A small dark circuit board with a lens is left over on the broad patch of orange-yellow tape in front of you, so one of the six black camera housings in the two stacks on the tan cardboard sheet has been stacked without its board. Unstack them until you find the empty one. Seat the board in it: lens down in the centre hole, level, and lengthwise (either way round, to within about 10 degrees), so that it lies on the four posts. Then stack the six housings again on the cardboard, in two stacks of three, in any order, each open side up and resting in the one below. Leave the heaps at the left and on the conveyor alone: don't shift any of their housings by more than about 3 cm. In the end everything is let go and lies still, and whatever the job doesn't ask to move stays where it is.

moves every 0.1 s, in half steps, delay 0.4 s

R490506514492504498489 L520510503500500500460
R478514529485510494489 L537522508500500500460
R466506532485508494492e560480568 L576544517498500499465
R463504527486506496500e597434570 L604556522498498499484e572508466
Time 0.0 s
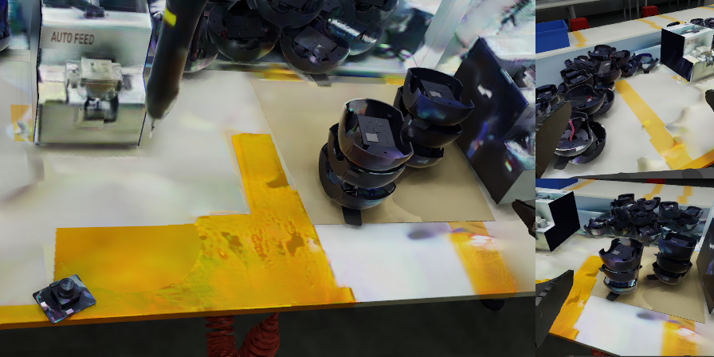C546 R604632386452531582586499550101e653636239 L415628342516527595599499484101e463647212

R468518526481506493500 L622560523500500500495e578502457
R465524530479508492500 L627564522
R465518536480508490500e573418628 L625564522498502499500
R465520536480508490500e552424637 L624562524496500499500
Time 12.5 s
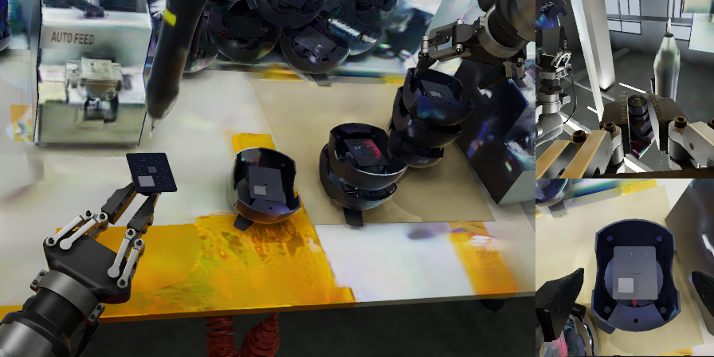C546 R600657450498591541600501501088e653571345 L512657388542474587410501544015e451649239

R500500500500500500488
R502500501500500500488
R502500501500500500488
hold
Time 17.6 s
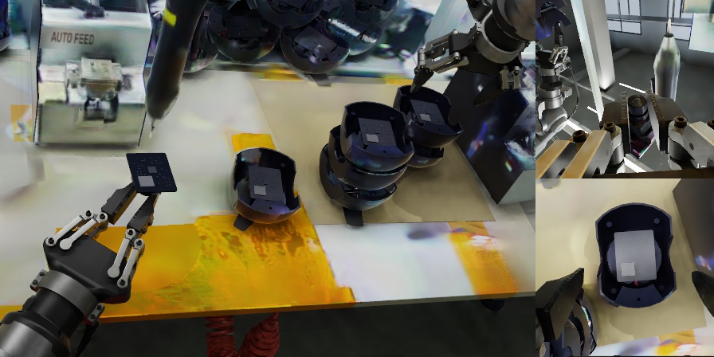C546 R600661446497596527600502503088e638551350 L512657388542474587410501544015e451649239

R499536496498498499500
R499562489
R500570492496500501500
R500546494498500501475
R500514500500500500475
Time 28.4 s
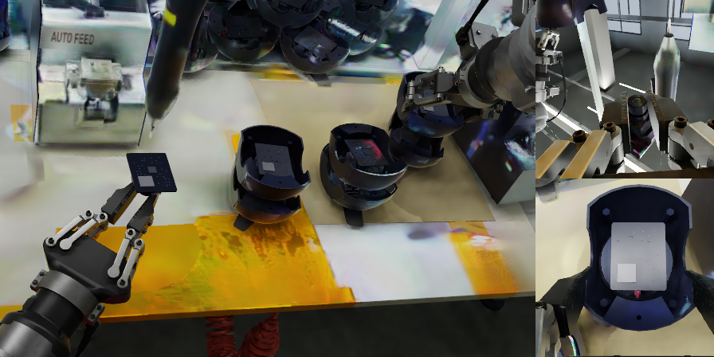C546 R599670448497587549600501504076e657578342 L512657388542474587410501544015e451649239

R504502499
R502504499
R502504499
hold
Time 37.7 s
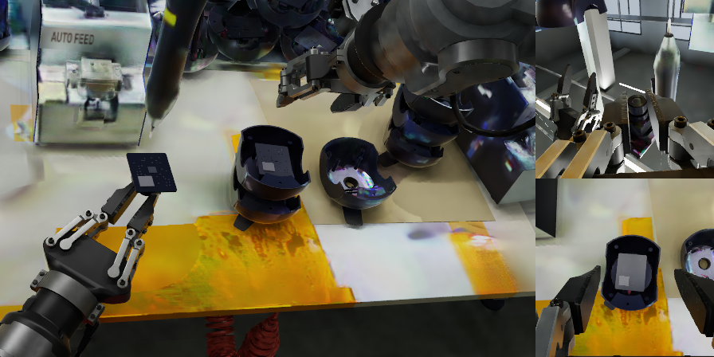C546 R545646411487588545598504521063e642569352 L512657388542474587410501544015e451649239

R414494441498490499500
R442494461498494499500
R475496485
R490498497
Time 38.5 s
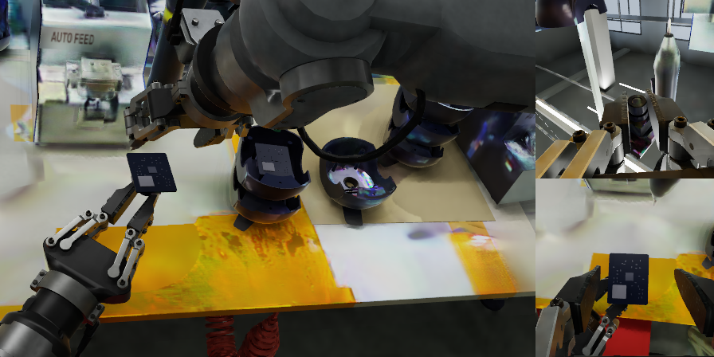C546 R512644388483591539594503533063e615570361 L512657388542474587410501544015e451649239

R495512496501504502495
R489526493501506504495
R490548485
R495558488
R498542491498500499470
R502518494500500500470
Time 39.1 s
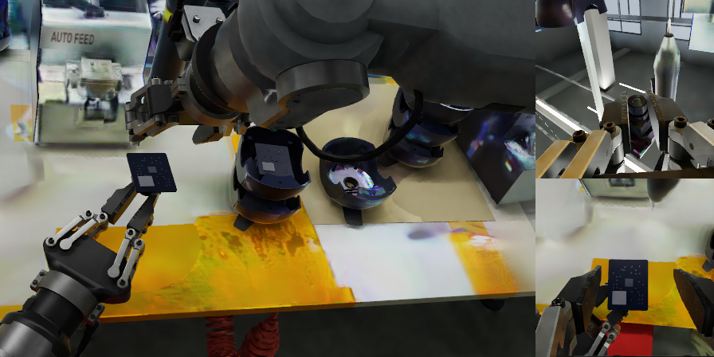C546 R511645389483590540595505530061e615571362 L512657388542474587410501544015e451649239

R501504498499500502479
R502504499500500500489
R502502499500500500489e498490499
R501502498500500500489e498490499
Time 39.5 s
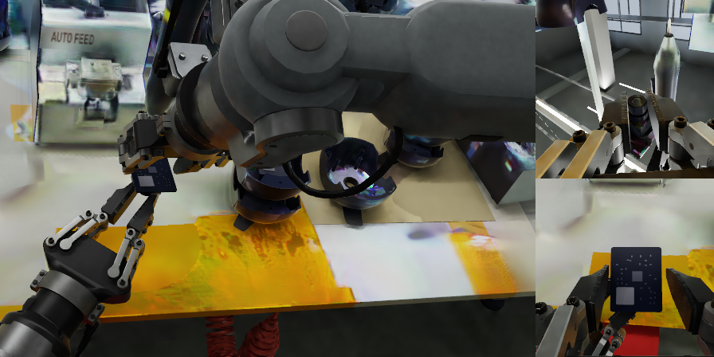C546 R510653387482590540595506530045e614575362 L512657388542474587410501544015e451649239

hold
hold
hold
L499500498500500500531
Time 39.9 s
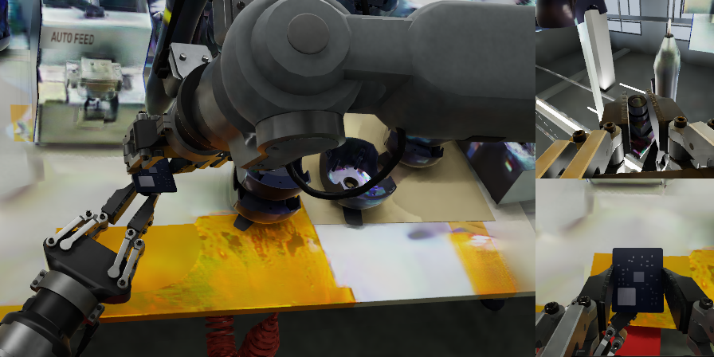C546 R510653387481590540595506530040e614575362 L512657388542474587410501544015e451649239

L499500498500500500531
R502484501 L493504488500500500525
R501466502 L487510478500500500508
R536454528502498501490 L476518458
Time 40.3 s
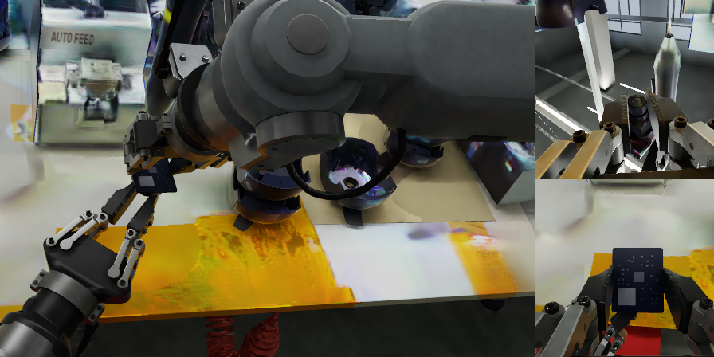C546 R510653387482590540595506530040e614574362 L512657388542474587410501544017e451649239

R570454548 L466522441e494484446
R596476566502500499490 L451522437e492478440
R600496565504498499490 L440516440
R607520565503498497490 L436510445
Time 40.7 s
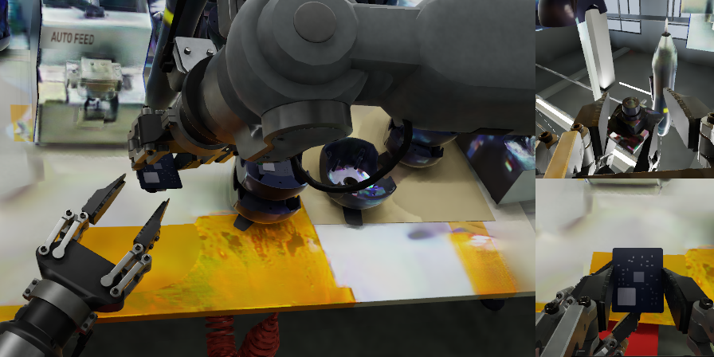C546 R512650387482590540595506530040e616572361 L510657385542473587410501544044e450648236

R605534562e583530463 L442512447e495476449
R603542562501500498490e575536460 L459510460e517492455
R603544562501500498490 L466508474
R603544563502500499490 L482502489
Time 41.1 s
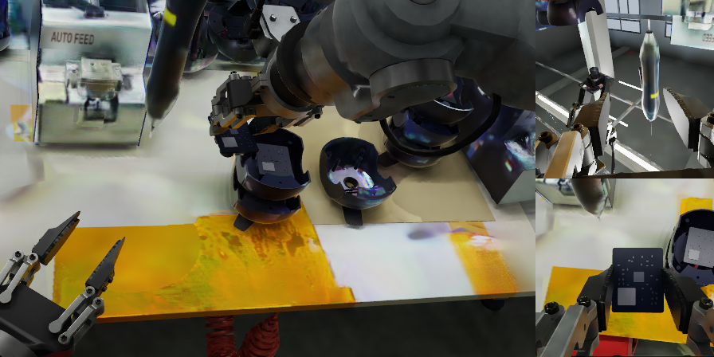C546 R531647400482589541595504532040e634571356 L500660373542473587410501544044e447643226

R607546565502500499490 L495504496e531516484
R604554560501500496490 Le546526484
R600558559 L496502499
R575550543 L494502500
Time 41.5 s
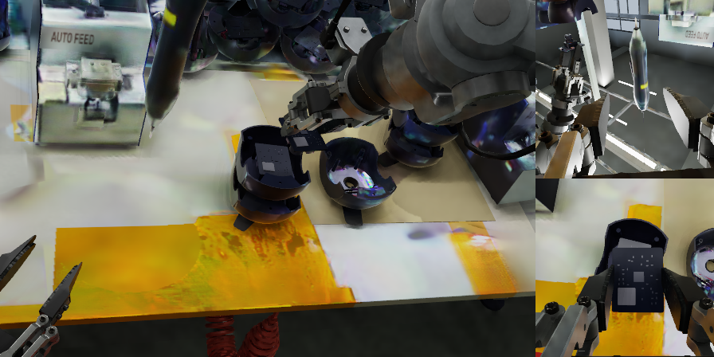C546 R554655415483589543594501535040e650576347 L492662366542473587410501544044e449641219

R556536530501502498490 Le531516492
R523516515e502488499 Le536520491
R511508505e499486502 L496502499
R501496504
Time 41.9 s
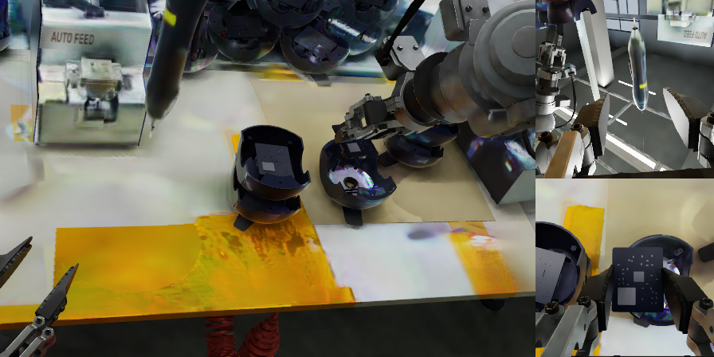C546 R570665425484588544593499536040e657579342 L492662366542473587410501544044e453643217

R501498502
R501498502
hold
hold
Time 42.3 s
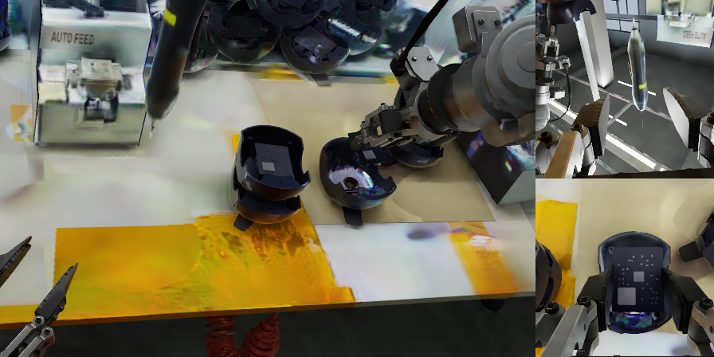C546 R575668427484588544593499536040e658578341 L491662366542473587410501543044e456644216

hold
hold
hold
hold
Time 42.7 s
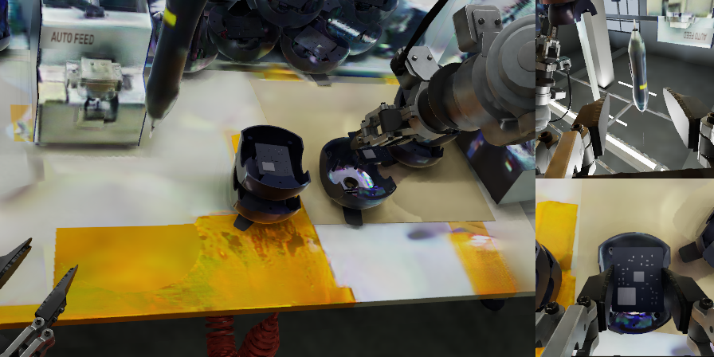C546 R575668427484588544593499536040e658578341 L492662366542474587410501544044e456645216

hold
R499522498499500502490
R499544496500500506490
R502554492
R506548493
R499532498e489494509
R499528498e489490511
R500512500
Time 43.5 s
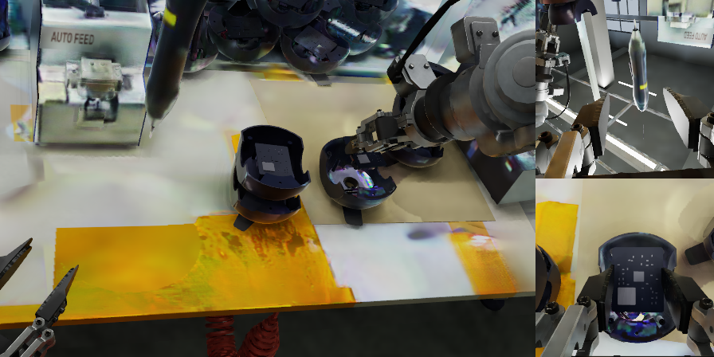C546 R575673427482588545593501536040e658579340 L492662365542474587410501544044e457645215

R502504501
R500500500
hold
hold
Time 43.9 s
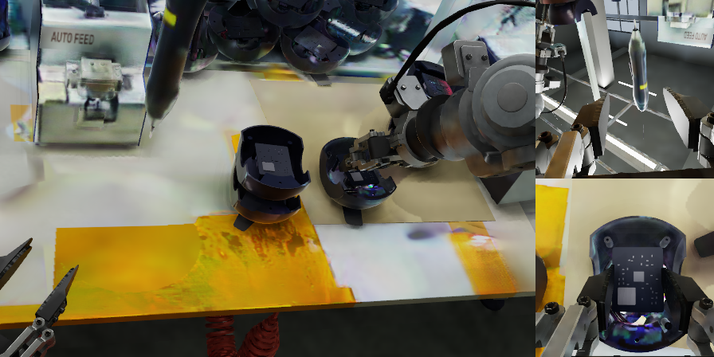C546 R575679427482588544593501535040e657580341 L492662365542474587410501544044e457645215

hold
R499502498500500500514
R499500498500500500512
R499486498500500500509
R499474498
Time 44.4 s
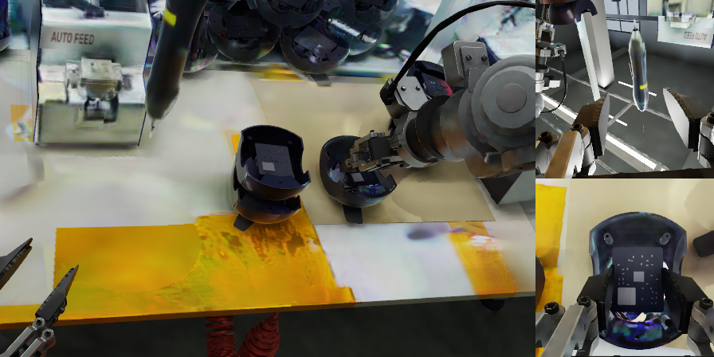C546 R575679427482588544594501535040e657580342 L492662365542474587410501544044e457645215

R487442494500502500540e500468500
R474418489500506500540e498460501
R433432473502512501528
R401460454500520500510
